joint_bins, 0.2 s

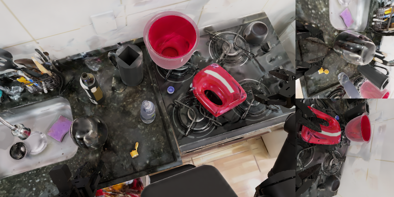R joints 7 -10 -46 -130 27 50 88, 375 -444 301, 75 30 -59, 38 -92 1, 95. L joints 35 8 37 -160 64 89 10, 254 219 219, 57 -30 -77, -11 -95 29, 45. Camera 156 45 1170, 28 -8 -95, -28 -96 0

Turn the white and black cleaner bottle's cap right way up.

128 128 128 128 128 128 128 255 111 148 109 167 229 126 232 119
